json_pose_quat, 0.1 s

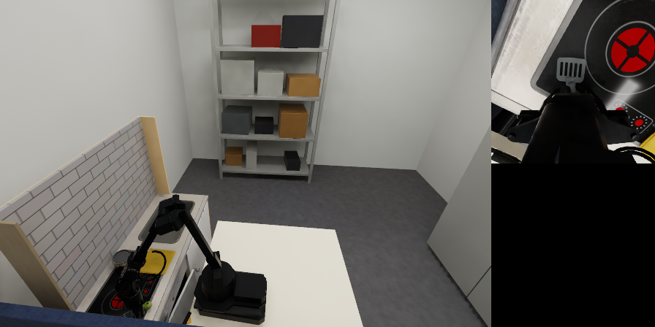R 243 82 14, 0 0 -100, 55 -83 0, 31. Camera -149 466 806, 11 -86 -50, -99 -13 0
{"arm": {"position": [0.243, 0.082, 0.014], "rotation": [0.000, -0.958, -0.288, 0.002], "gripper": 0.031}}

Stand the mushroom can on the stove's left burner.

{"arm": {"position": [0.245, 0.081, 0.040], "rotation": [-0.002, -0.962, -0.274, 0.001], "gripper": 0.024}}
